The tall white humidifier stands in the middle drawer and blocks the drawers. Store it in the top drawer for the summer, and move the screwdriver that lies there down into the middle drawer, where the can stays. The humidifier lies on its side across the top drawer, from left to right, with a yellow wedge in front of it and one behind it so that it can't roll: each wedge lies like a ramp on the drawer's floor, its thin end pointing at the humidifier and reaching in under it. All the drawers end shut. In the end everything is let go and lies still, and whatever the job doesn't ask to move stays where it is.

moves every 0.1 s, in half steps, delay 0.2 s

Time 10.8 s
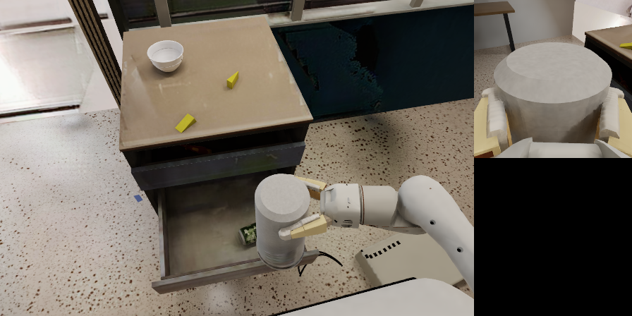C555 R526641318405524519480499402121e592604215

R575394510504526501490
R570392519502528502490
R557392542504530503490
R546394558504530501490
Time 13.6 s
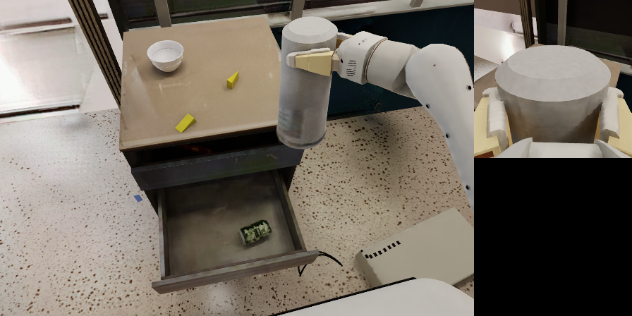C555 R536596396436524573425499434120e581602255

R479478567504506503490
R481478545
R481478545
R485478556504504503490
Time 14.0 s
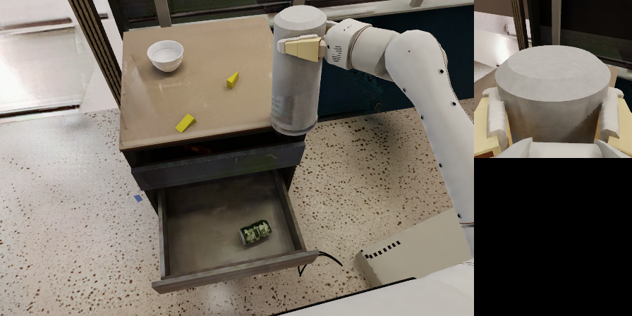C555 R532596407438524574423500436120e577605266

R477478567506506503490
R479480545
R481482543
R485482556504504503490
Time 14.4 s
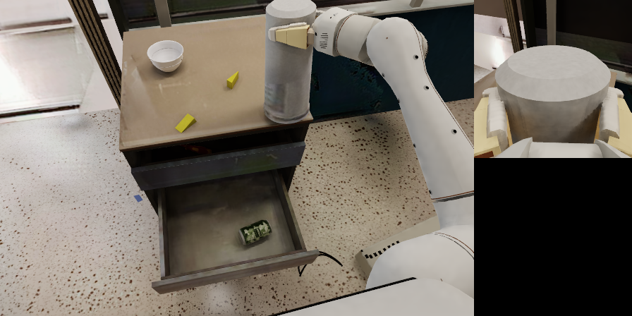C555 R529596418439524576422500437120e573609276

R479486565504504503490
R477508546
R485522528
R496510509
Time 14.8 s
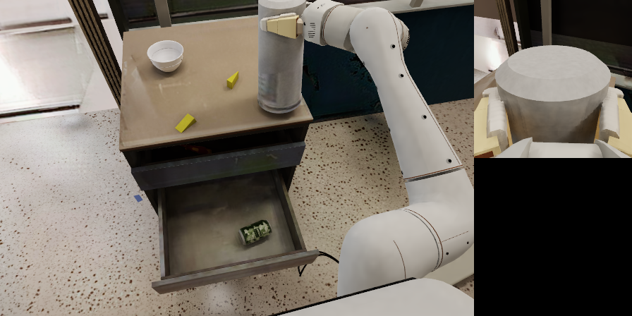C555 R525599430440523577421500439120e567614287

R509508494
R516514483
R521516477
R521514477
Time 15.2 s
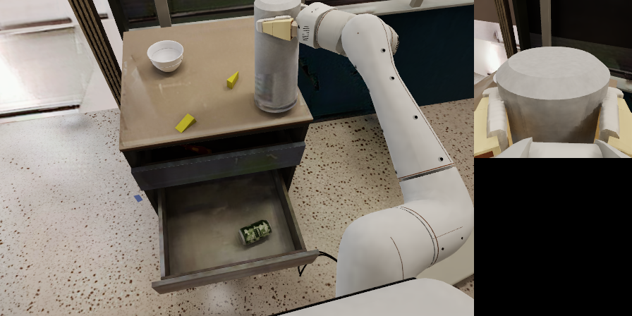C555 R524600431440520578421500439120e568615288

R516514483
R510510490
R508510491
R508510491
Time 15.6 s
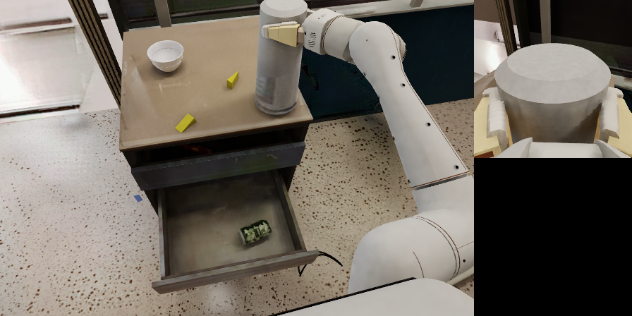C555 R528601427440520578421500439120e571613283

R508512491
R508512491
R508510491
R508510491
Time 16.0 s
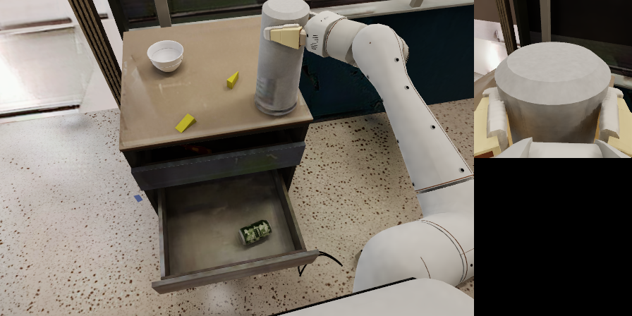C555 R529601425440520578421500439120e572612281

R505510493
R503508496
R500508498
R500508500
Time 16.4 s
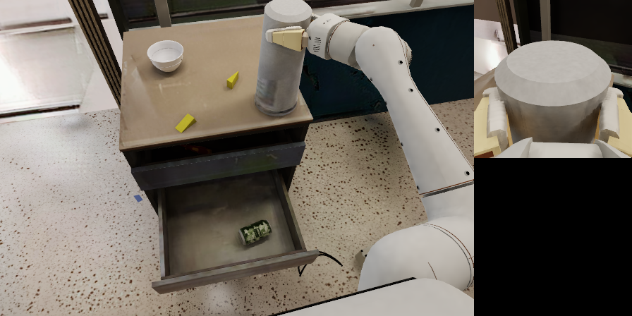C555 R530602424440520578421500439120e573611279

R500508500
R500508500
R500508500
R500506500
R500506500
R500506500
R500506500
R500506500
R500504500
R500504502
R500506502
R500504502
R500504502
R500504502500500498540
R500504502500500498540
R500500500500502500540
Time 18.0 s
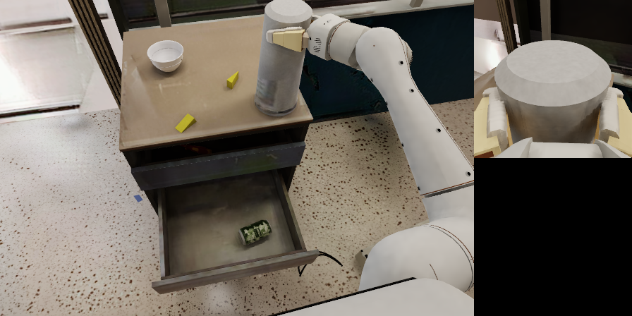C555 R530603424441521578421500439125e574611279

R502488498502502502527
R503486496502500500512
R502490498
R500496500
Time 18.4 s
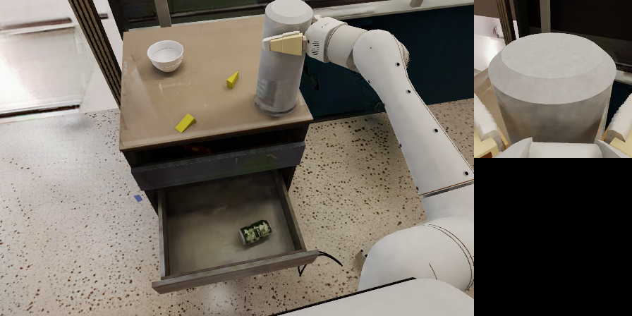C555 R530604424441522578421500439171e574611279

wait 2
R519492475
R536486452
R534486460
R530488459
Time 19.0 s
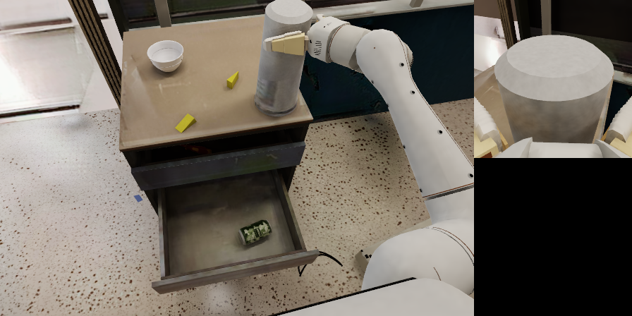C555 R533602420441522578421501439171e575610276

R533494447498498502500
R545488437
R533490457
R506512456493498503500
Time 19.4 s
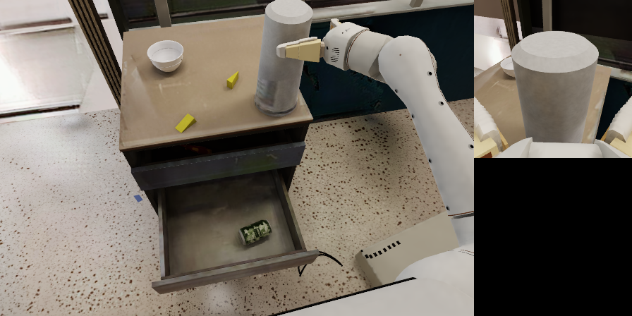C555 R538601412440522577421500439171e579607267

R486536446489494504500
R485540440487492504500
R493524460491494502500
R486530465493496503500
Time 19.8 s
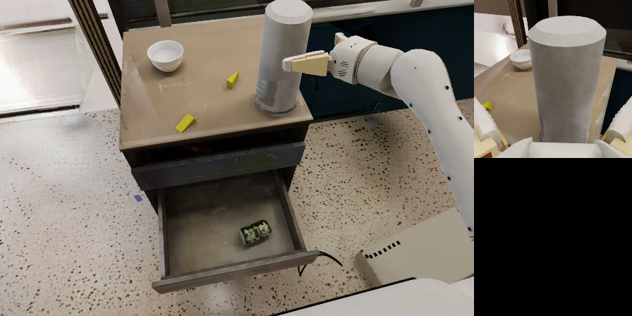C555 R539606400437525574423494436171e583605258

R473544458491494504500
R470548454489494506500
R482532468491496502500
R477532469493496503500
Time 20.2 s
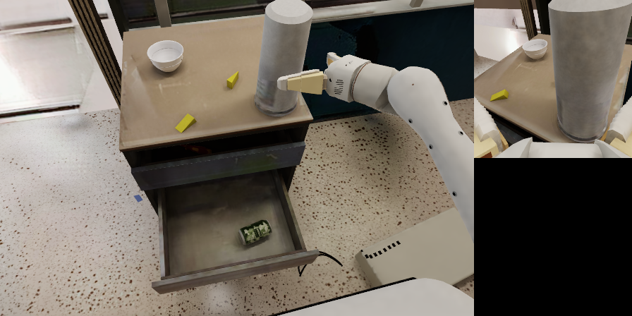C555 R534614393434528569426487434171e584603252

R468542463491494504500
R465552459489492504500
R477534473493496503500
R474536475493496503500
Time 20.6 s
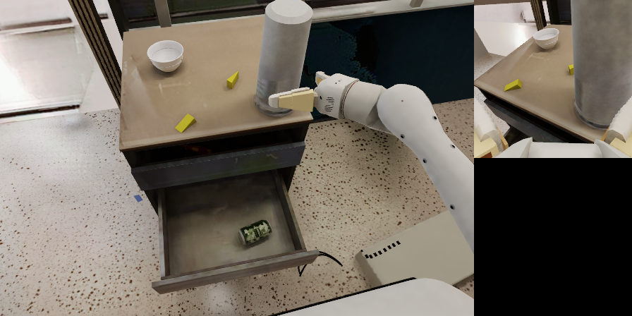C555 R528622386430530565429481432171e585603248

R465544469491494504500
R462552464489494504500
R476538475491496502500
R474538479493494503500
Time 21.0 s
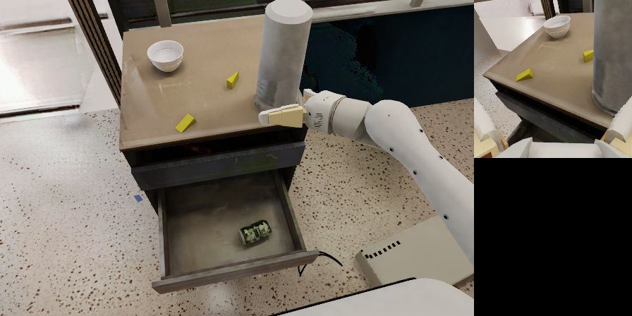C555 R522631380427532561432475431171e586603246

R464546475491494504500
R459558472489494504500
R471540480491496502500
R471542482491494502500
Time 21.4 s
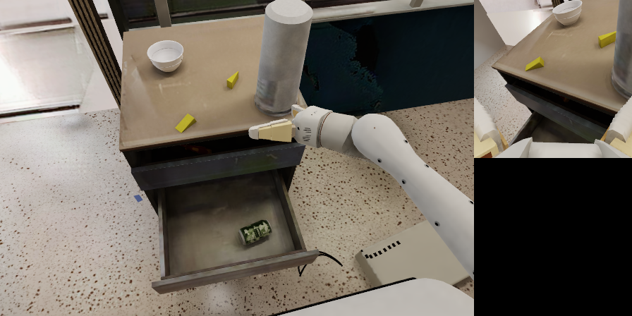C555 R515639375424534556435470430171e587604246

R463552481491492504500
R457562480489492504500
R472542486491496502500
R467542490493494503500
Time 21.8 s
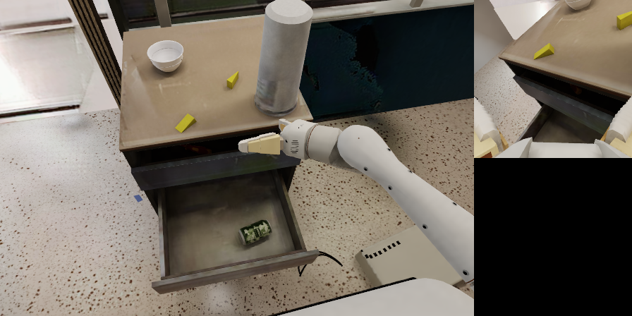C555 R509649372421536551438464430171e587605248

R457552490491492504500
R452564487489490504500
R465544491493494503500
R465544499493492503500
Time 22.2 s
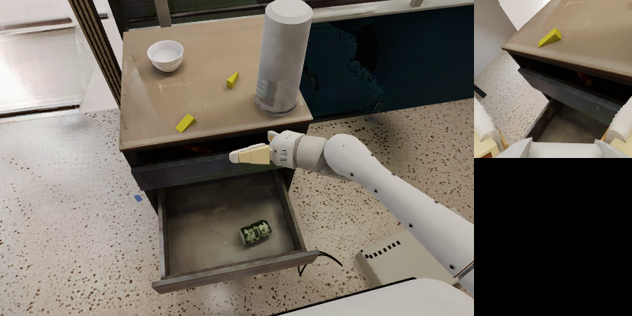C555 R503657370419537546442460429171e588608252

R458552506491490502500
R449562509489490504500
R466544508493492503500
R475542522496494501500
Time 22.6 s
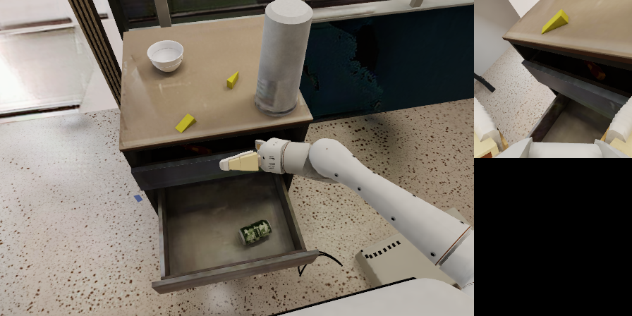C555 R495667370416537539446455428171e588612260

R475548536496492499500
R468554539496492499500
R476552542
R485552548
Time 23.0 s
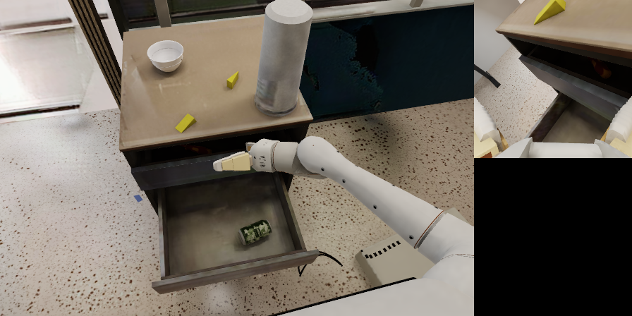C555 R489677376414538534451452427171e586619272

R488554551
R487554548
R491546525
R498536502496498499500
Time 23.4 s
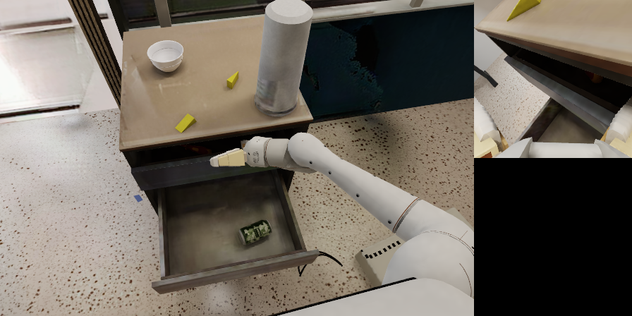C555 R486686386414538533451452427171e584625282

R503522482
R506520469
R511522443492498498500
R515522423488498498500
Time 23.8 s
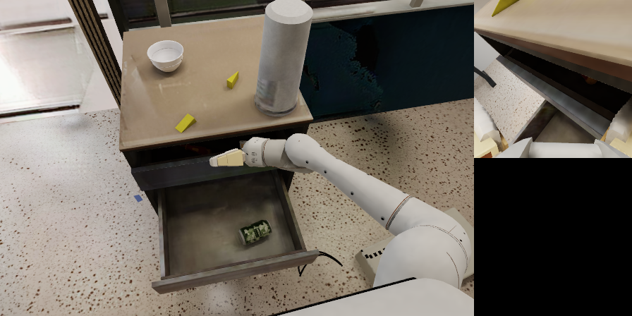C555 R486688386414538533451453427171e584627283

R512522439488498498500
R512522439488500498500
R514520427488500498500
R516518416486498497500
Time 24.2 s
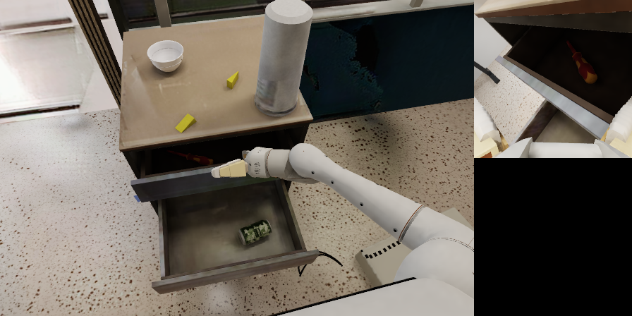C555 R488689375414540532450450429171e587623276

R511518445490498498500
R511518443490498498500
R514516429488498498500
R518514418486498497500
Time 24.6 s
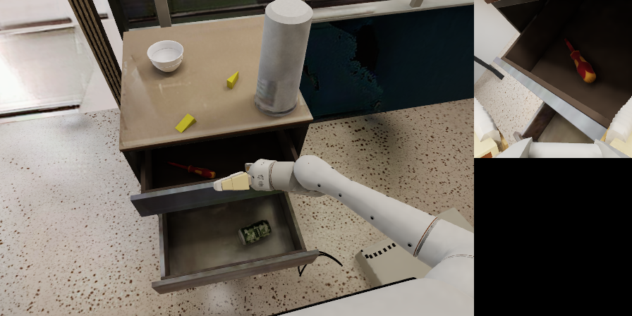C555 R490689364414542530450447432171e589619268

R513514445490498498500
R511516443490500498500
R513512431490500498500
R518510418488498498500
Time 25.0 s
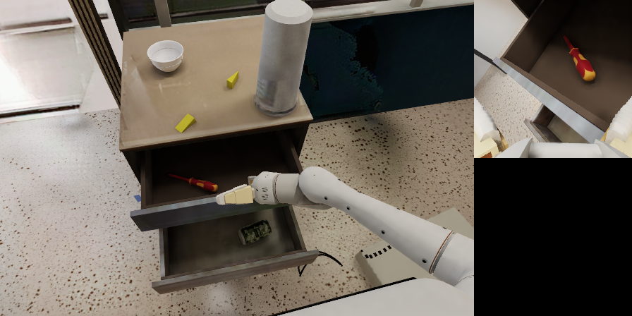C555 R492690353415545527450444434171e591616261

R511510445490498498500
R511512445490500498500
R513508433490500498500
R517506420490498498500
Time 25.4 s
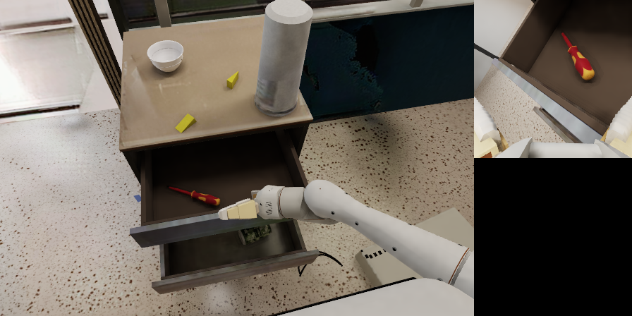C555 R494691342415547525449441438171e592612252

R510508447492498498500
R512508447492500498500
R512504435490500498500
R515504421490500498500
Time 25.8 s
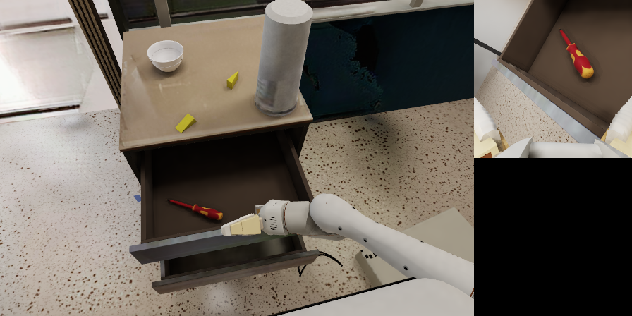C555 R497691329416549522449438441171e592609242

R510506447492500498500
R511506445492498498500
R512504435492498498500
R515504423490498498500
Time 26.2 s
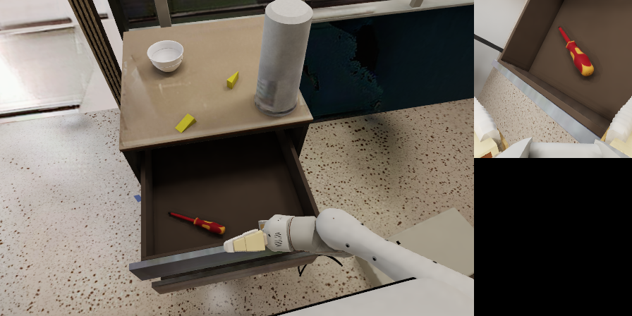C555 R499691318416551519448435445171e591606232

R512506447492500498500
R512506447494500497500
R512502435494500499500
R510502449
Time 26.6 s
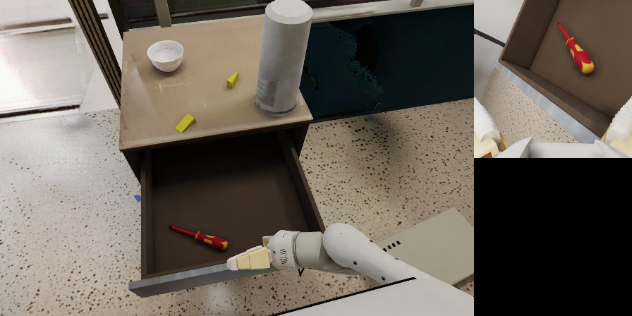C555 R501691306416552517447433448171e589603222

R508488459
R506464460496498499500
R506432467
R506412477
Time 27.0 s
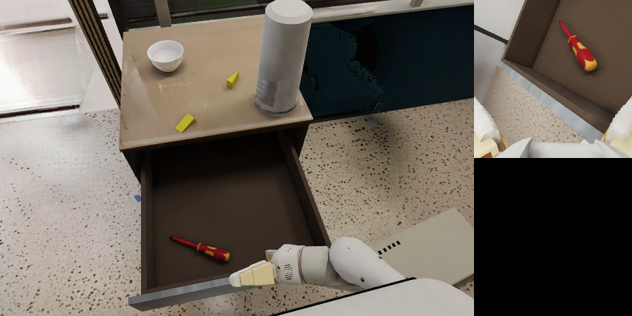C555 R503688296416553514448431449171e584600212

R504444491
R502484500
hold
hold
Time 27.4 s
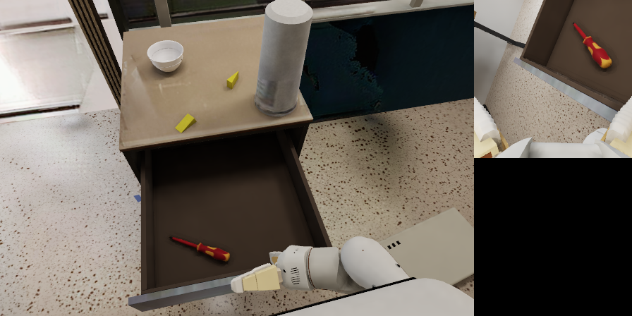C555 R504677293417553515447432449171e576595202

R517490516505494493460
R534480533512488488460
R540472546517484485460
R542470549517482485460
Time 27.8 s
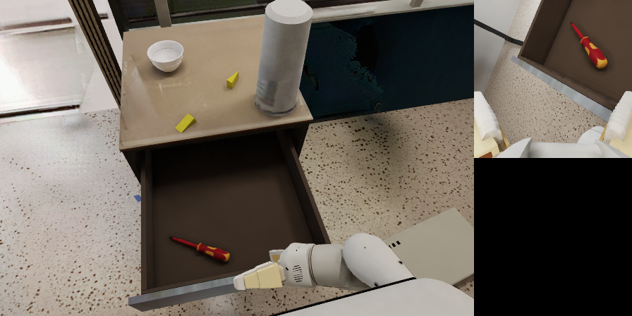C555 R508675297419557514447437444139e577595204

R533474541514484489460
R531476543515484487460
R535474550518480483476
R525478541514486489490
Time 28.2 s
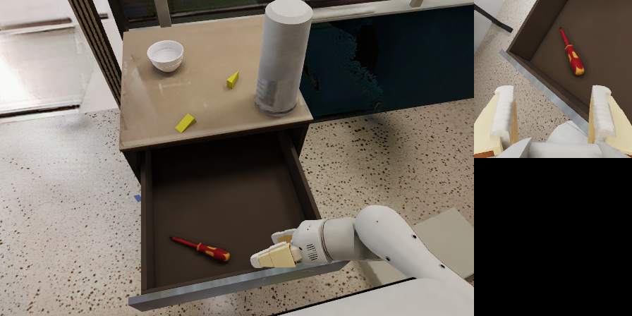C555 R516670305424564511448450431080e580595209

R522478543516484491500
R529474550519478485500
R517480538512486490500
R512480541514484489500
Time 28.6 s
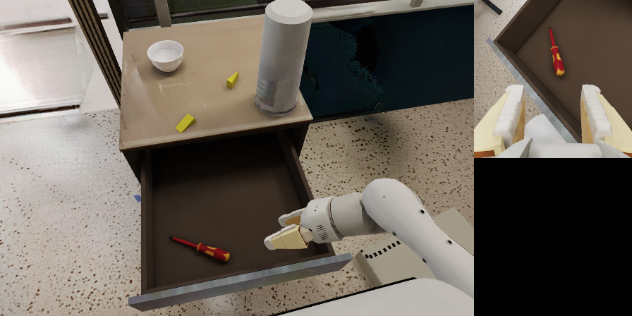C555 R522665315430571510453465419071e582596216

R522476553521478484500
R509482538514486490500
R505482538512484490500
R513476551519476485500
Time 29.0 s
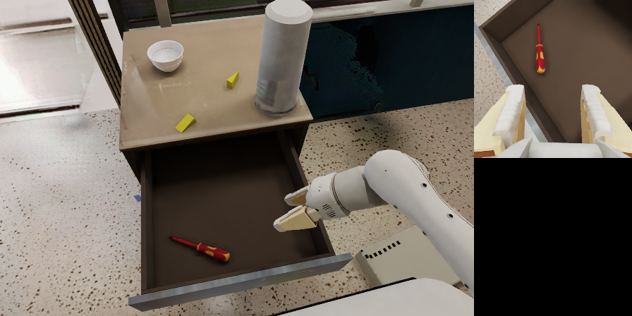C555 R525660323435575511460478411071e583597224

R506472564523474484500
R504474564523476484500
R498474565523474484500
R494476564522474482500
